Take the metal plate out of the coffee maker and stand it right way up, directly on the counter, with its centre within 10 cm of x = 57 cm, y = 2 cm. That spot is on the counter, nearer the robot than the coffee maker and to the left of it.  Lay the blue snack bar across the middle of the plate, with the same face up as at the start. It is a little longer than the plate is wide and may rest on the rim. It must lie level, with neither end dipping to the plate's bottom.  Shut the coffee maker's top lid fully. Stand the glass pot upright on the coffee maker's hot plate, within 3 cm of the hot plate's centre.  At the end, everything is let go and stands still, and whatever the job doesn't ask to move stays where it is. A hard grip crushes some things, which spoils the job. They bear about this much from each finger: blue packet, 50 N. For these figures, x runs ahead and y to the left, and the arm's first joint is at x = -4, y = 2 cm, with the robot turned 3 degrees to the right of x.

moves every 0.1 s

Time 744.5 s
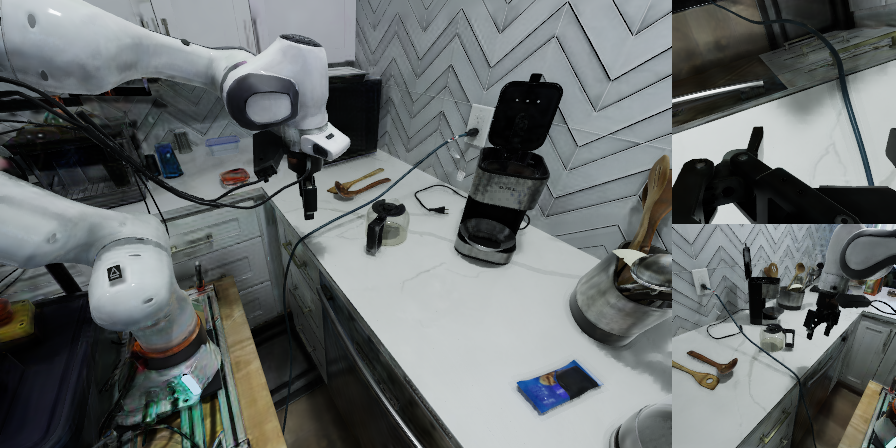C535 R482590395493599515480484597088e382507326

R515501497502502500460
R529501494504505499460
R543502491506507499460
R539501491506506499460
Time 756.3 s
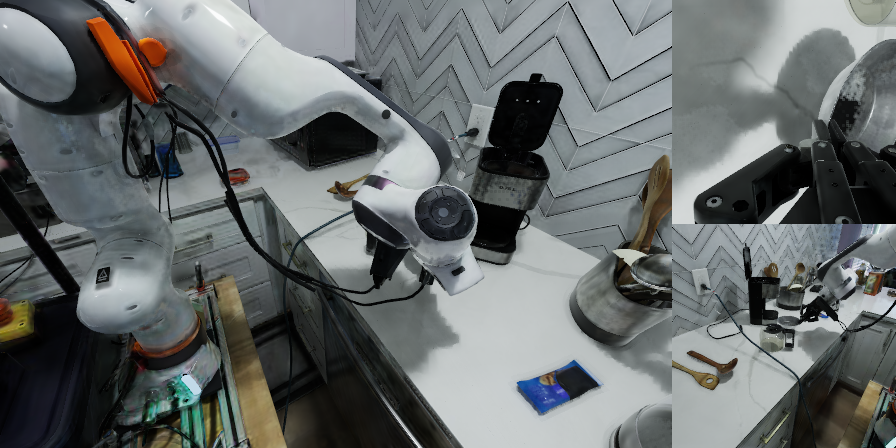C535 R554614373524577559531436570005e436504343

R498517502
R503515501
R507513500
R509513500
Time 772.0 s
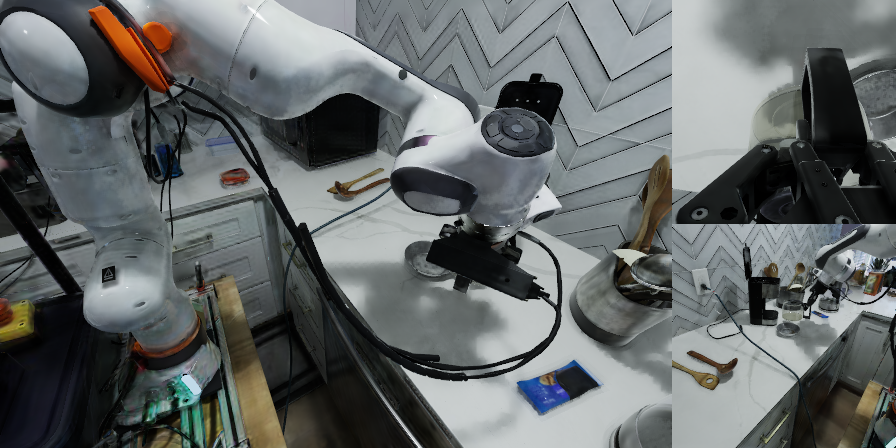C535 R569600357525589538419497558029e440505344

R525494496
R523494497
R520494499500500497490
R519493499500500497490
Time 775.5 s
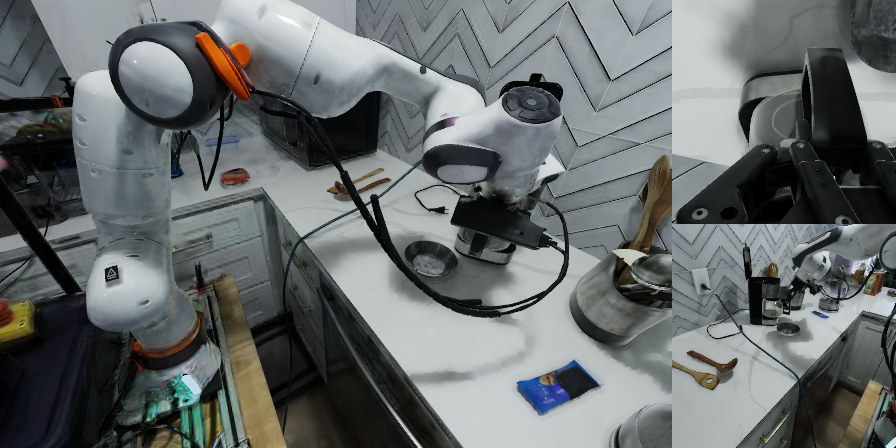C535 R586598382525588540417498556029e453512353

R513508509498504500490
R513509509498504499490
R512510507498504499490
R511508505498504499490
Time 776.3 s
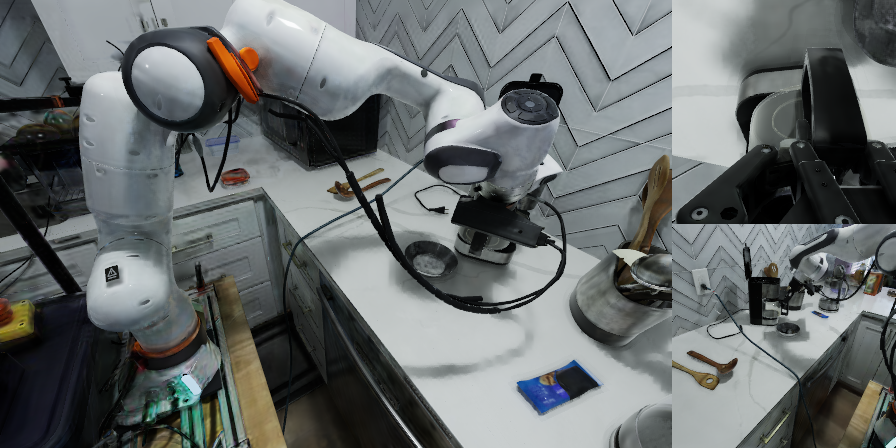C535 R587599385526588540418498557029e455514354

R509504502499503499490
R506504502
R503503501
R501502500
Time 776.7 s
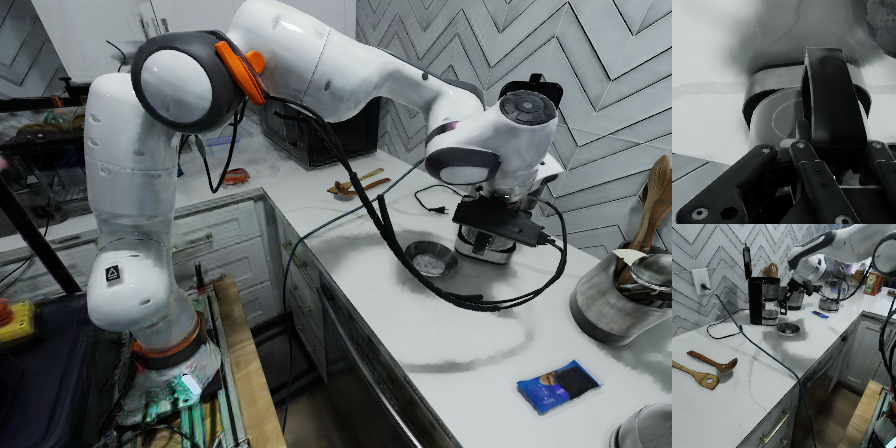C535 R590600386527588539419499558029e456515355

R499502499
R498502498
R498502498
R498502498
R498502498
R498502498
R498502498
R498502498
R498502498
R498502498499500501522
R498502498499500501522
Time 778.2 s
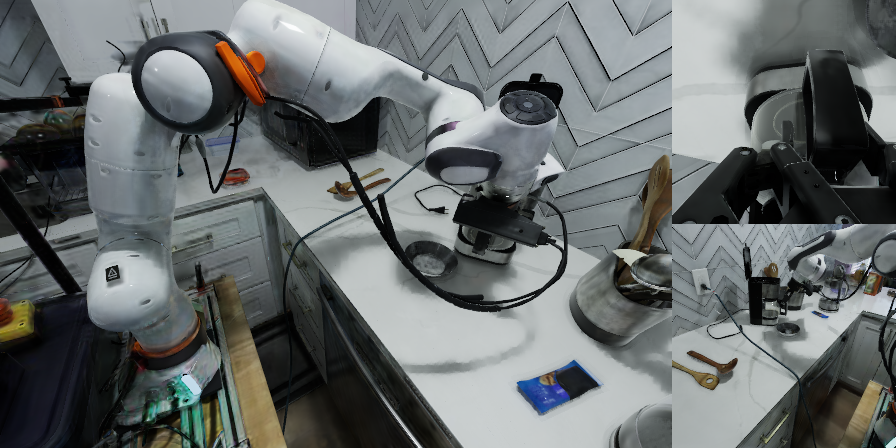C535 R590600385527588538419500559050e456515355

R498501500
R498501501
R498501501
R498501501
R498500501
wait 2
R494483494
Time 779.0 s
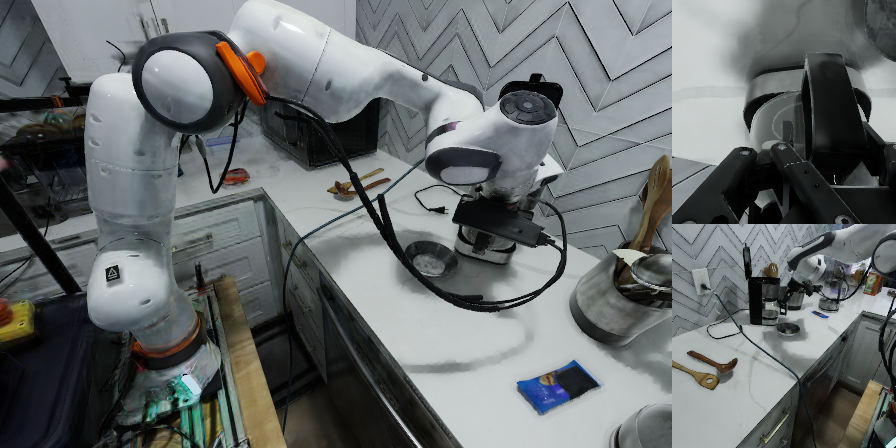C535 R589600385527589538419499559050e456514355

R489467486
R480459478503505502500
R472455472506510505500
R465468471509514508500
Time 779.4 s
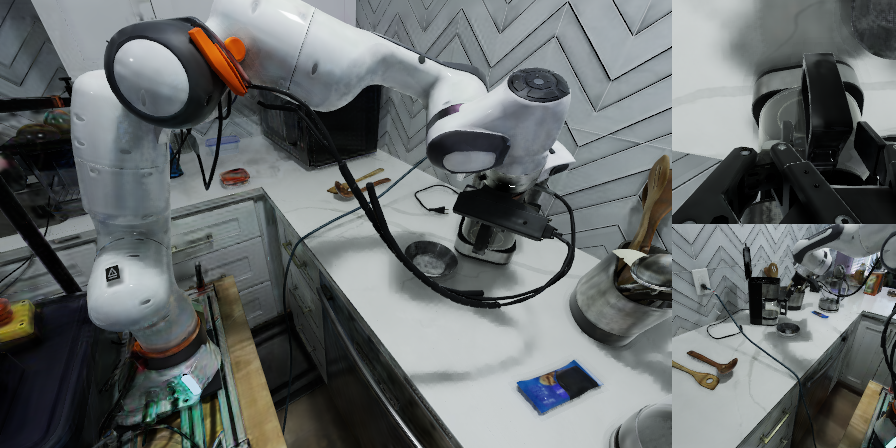C535 R586591379526589538423496563050e452511352

R461482472511517510500
R460495476511519511500
R462502480512520511500
R464504485513520511500
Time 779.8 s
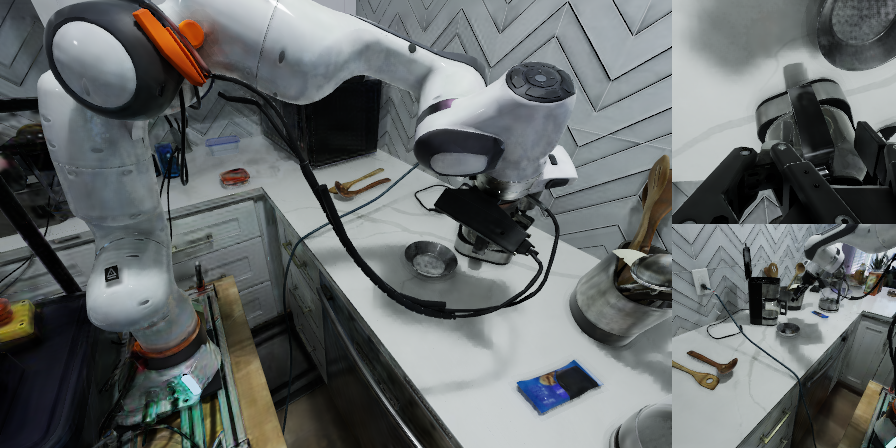C535 R577590371524588541437482576050e444507348

R466505488513521511500
R468505491514521510500
R470505492514522510500
R472506493514522509500
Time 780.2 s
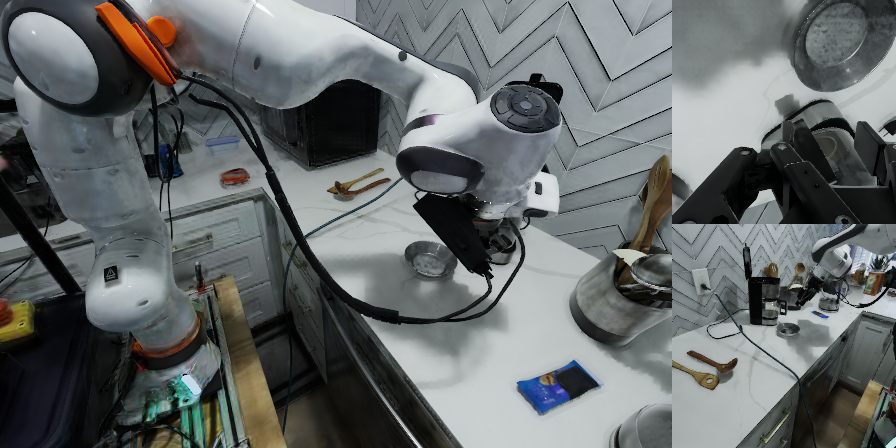C535 R568594367521587545457467584050e439505345

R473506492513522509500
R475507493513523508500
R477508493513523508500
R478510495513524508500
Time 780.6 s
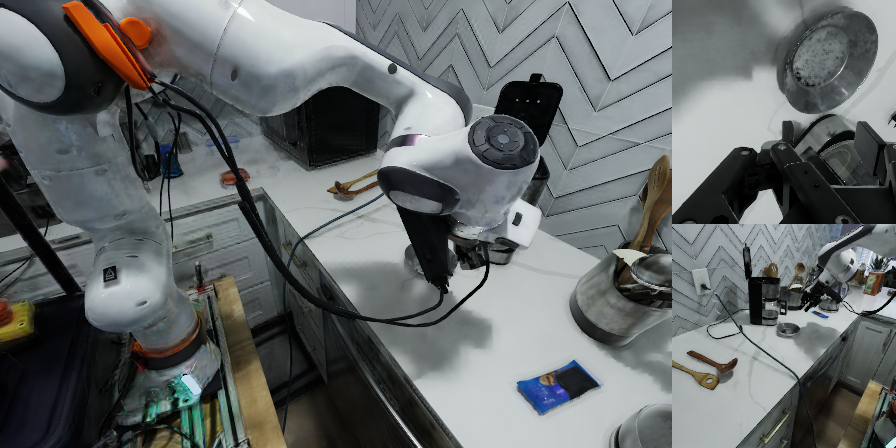C535 R561599365520584550480453586050e435504342

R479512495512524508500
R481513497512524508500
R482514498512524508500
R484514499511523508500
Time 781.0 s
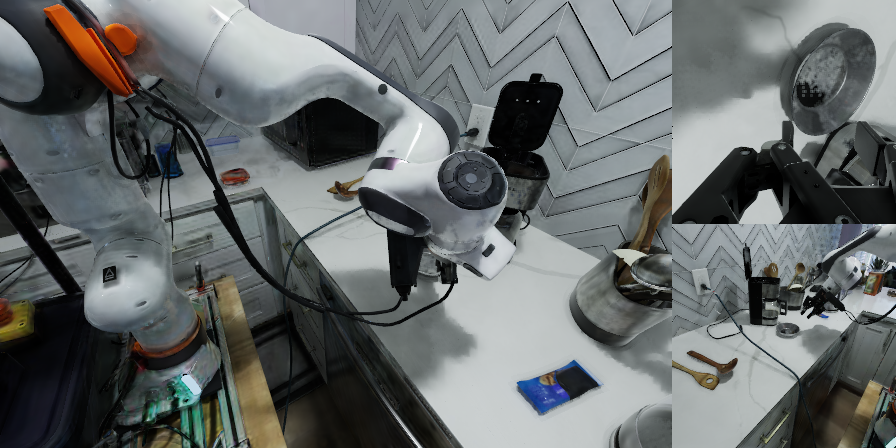C535 R555605365522581554505444583050e433503341

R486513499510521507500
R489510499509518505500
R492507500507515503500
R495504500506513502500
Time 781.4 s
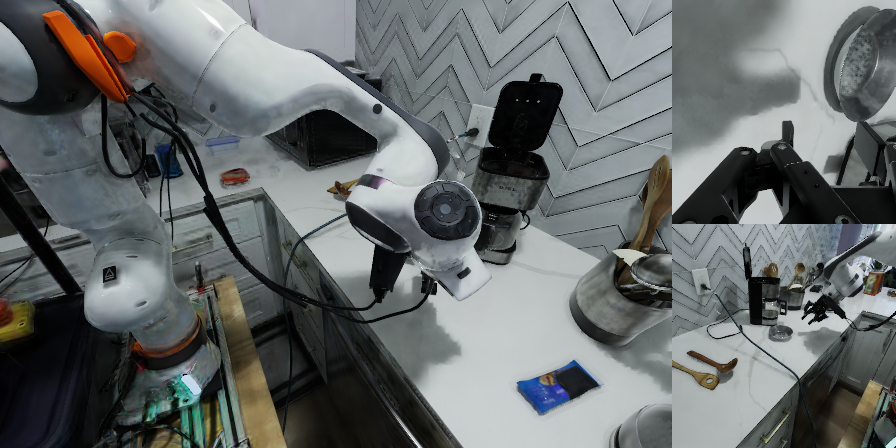C535 R551611365523579557522439576050e432503341

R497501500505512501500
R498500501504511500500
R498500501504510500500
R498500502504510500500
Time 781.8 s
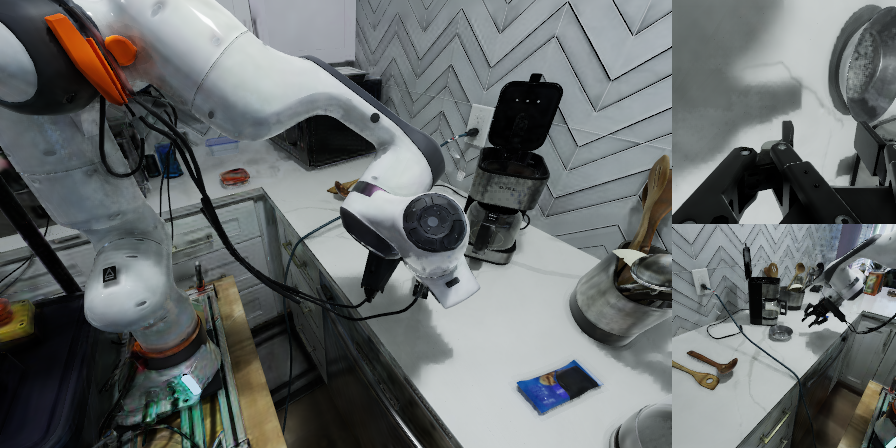C535 R549614366524578558530438572050e432503341

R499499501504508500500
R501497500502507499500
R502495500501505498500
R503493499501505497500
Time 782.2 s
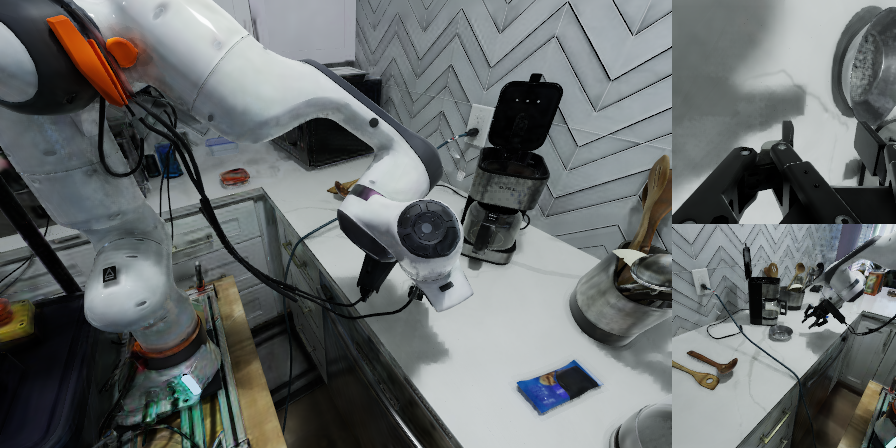C535 R548615366524578558533437570050e432503341

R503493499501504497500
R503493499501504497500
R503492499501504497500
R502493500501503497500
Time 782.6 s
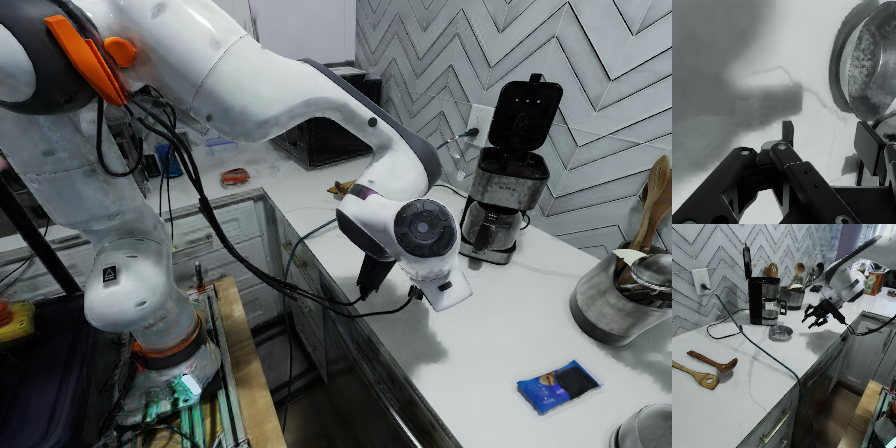C535 R549614366527577558534436569050e431503340

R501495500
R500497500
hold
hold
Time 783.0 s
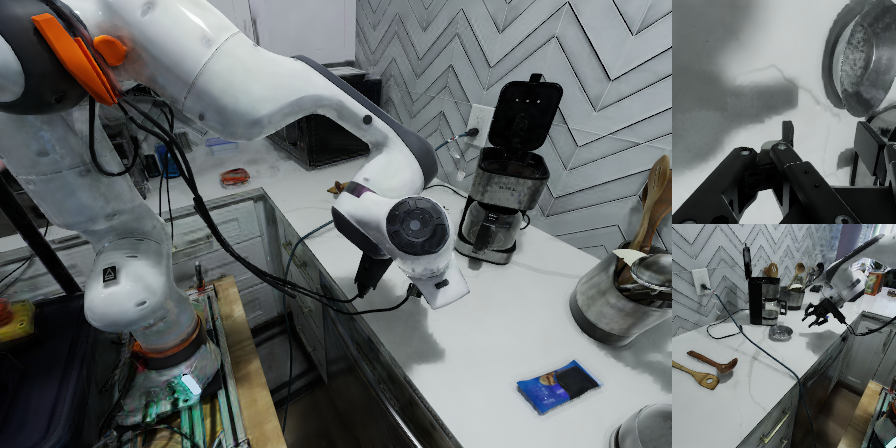C535 R549613366529576558535435568050e429502340

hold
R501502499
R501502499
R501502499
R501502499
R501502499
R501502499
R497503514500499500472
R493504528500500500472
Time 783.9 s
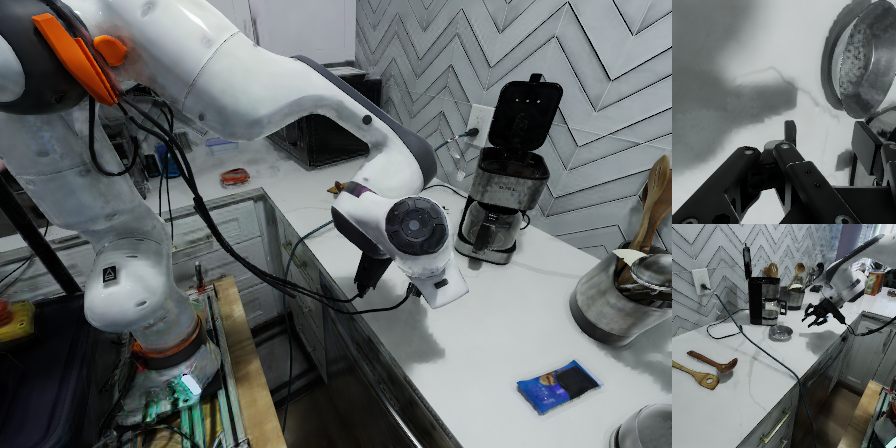C535 R549613367529576558534435568042e429502340

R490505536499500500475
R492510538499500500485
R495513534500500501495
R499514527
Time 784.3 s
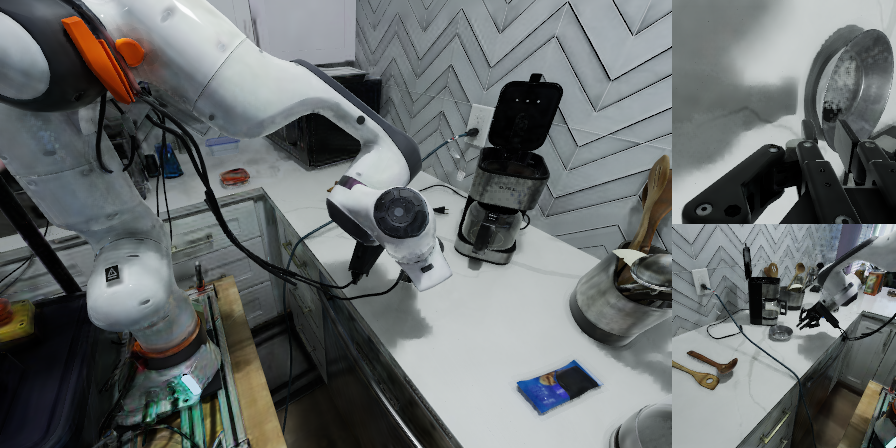C535 R546616378529576558533435568021e430502342

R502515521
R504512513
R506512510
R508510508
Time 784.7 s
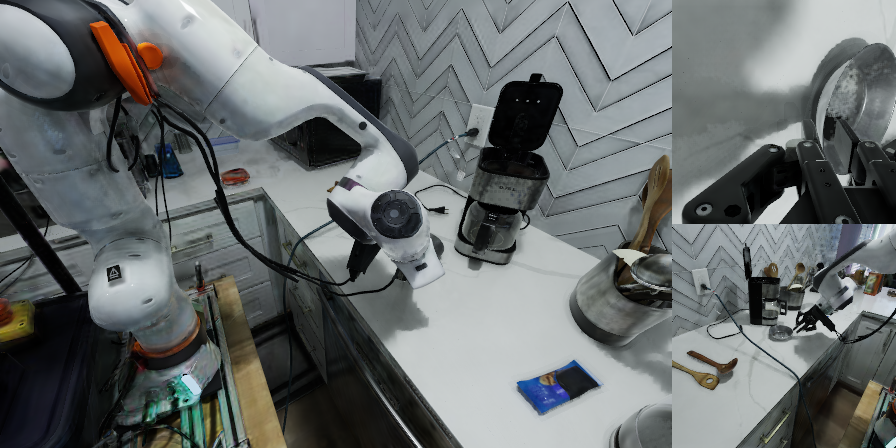C535 R546619382528576558534435568021e432503344

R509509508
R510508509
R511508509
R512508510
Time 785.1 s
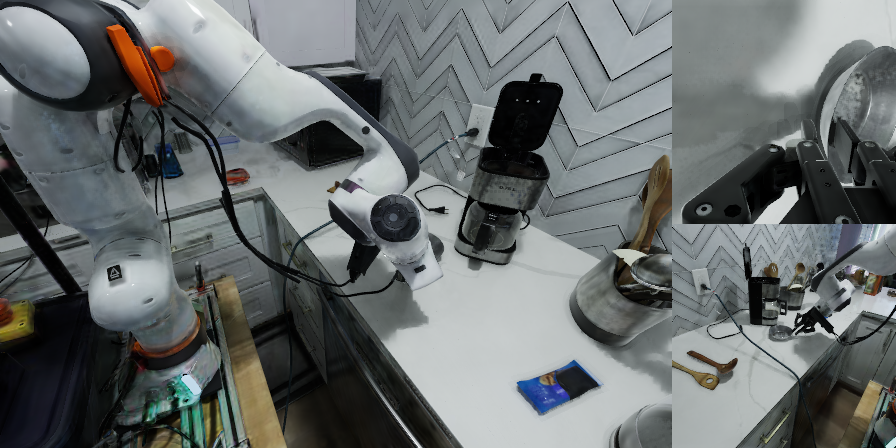C535 R546622384528576558535435568021e434503345

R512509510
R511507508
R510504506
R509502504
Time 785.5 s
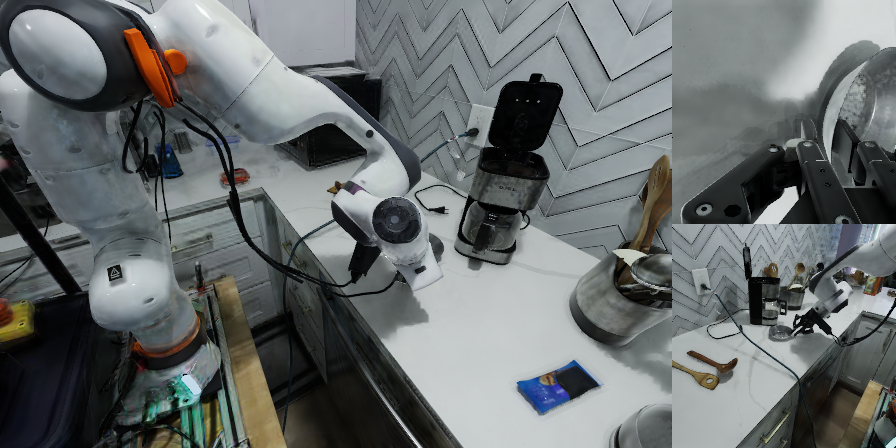C535 R547624385528576558535435568021e436504347

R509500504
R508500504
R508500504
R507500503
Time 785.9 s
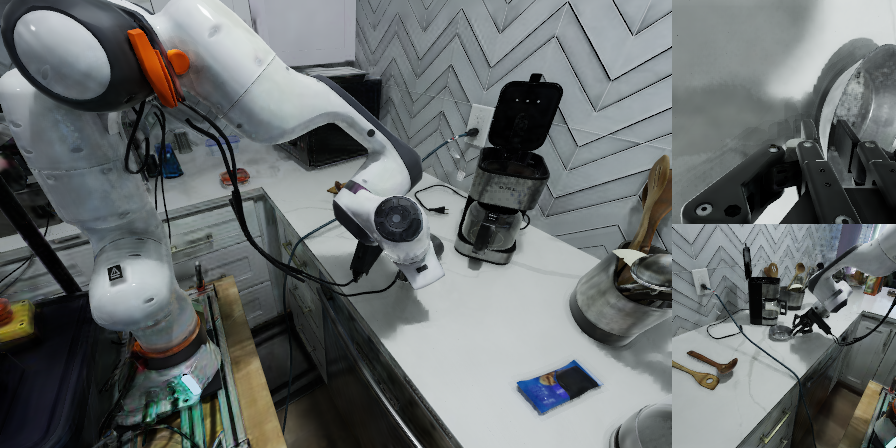C535 R548623386528576558534435568021e436504347

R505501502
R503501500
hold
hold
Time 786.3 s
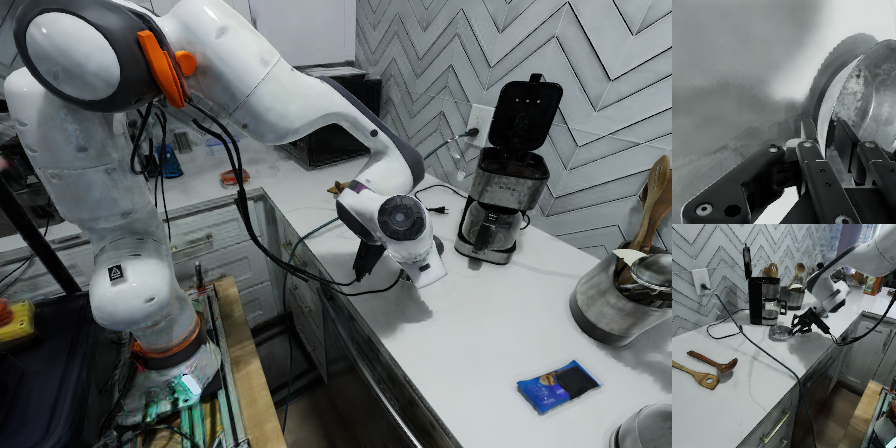C535 R549624386528577558534436569021e437505348

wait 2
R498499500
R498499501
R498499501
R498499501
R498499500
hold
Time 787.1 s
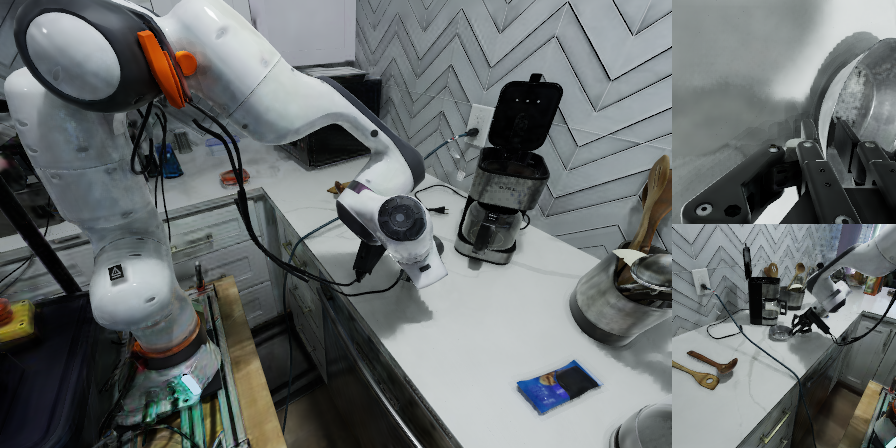C535 R549624386528577558534436569021e437505348

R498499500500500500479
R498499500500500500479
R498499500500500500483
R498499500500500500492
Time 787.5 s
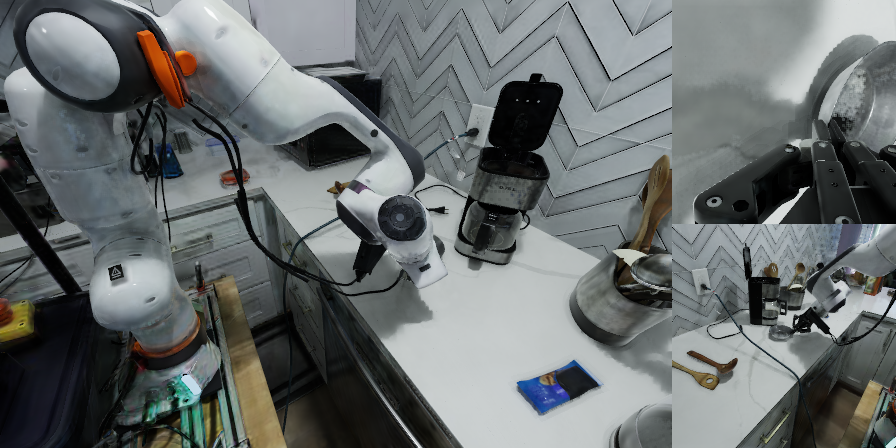C535 R549624386528577558534436569005e437505348

R498499500500500500495
R498499500500500500495
R498499500500500500495
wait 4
R498488504
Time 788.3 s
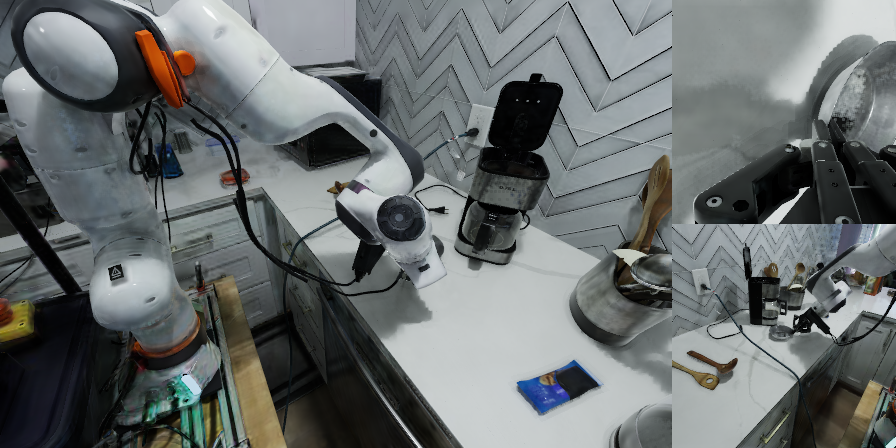C535 R549624386528576558534436568005e437504348

R497477508500498500495
R494481514500497500495
R492488517500496500496
R491498517500496501496
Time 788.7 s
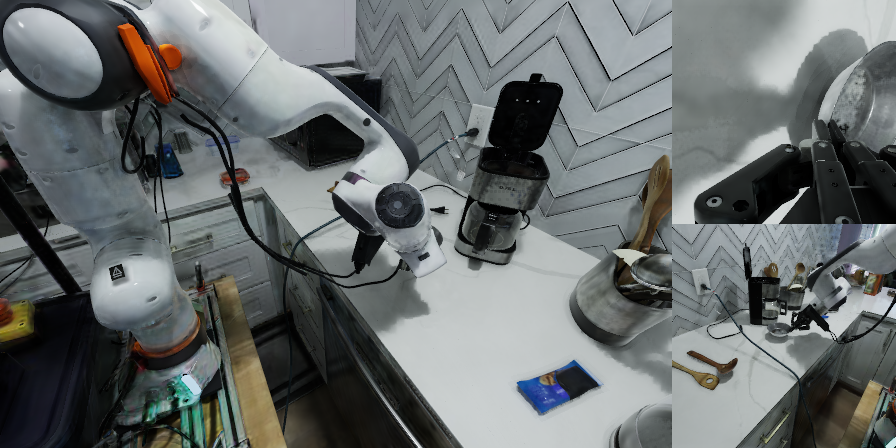C535 R548619390528575559531434569005e434504346

R492504515499496502496
R495506510499497502496
R498507506
R500510502
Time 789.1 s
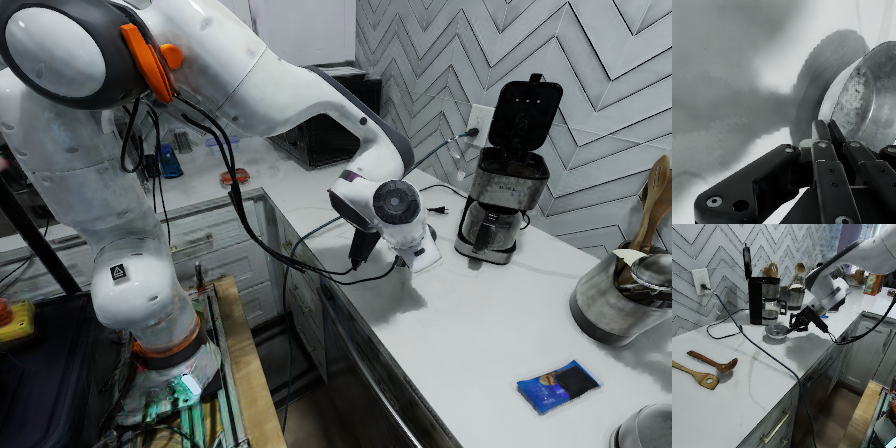C535 R546619393526576560530435570005e434503347

R501512501
R502514501
R503514501
R505512501
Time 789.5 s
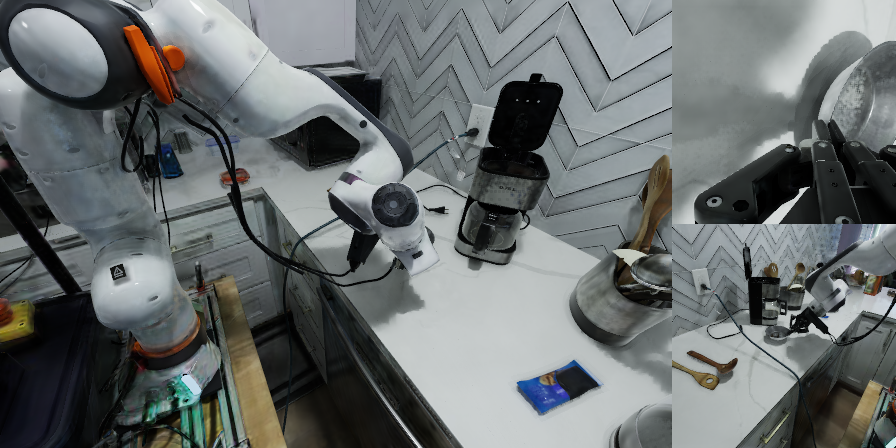C535 R545621393525576560530435570005e434504347

R505510502
R506508502
R506507502
R506506502
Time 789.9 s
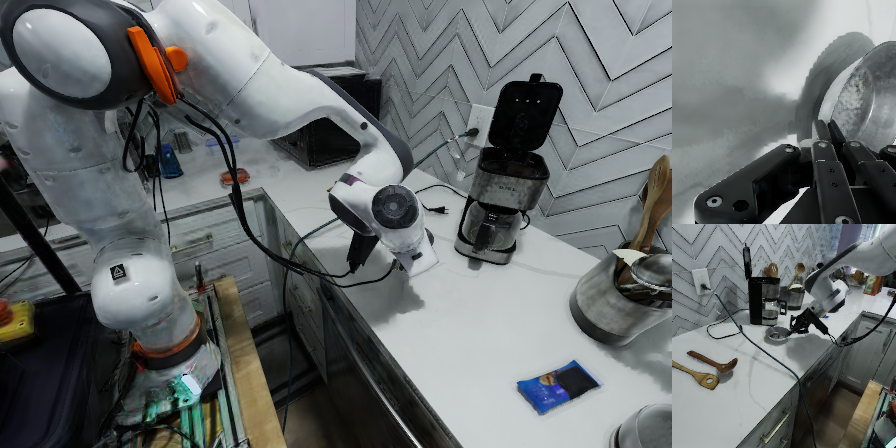C535 R544622393525576560531435570005e435504347

R506506502
R506505501
R507504501
R507501500
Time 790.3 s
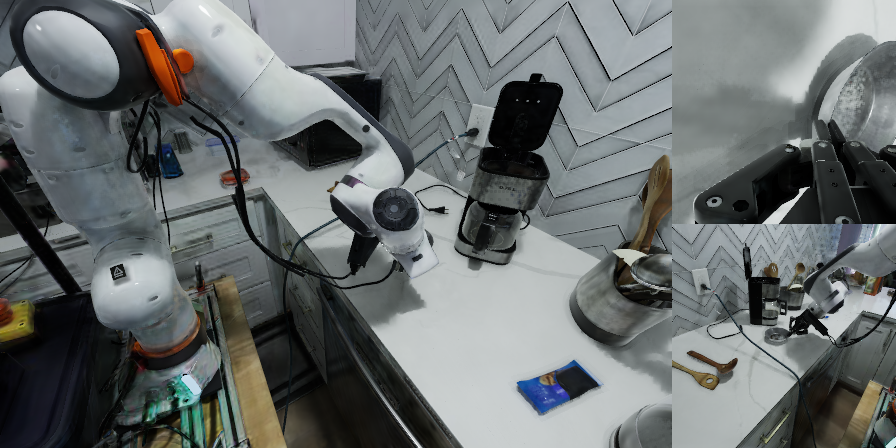C535 R545623393525577560530436570005e436504348

R506500500
R503499500
hold
hold
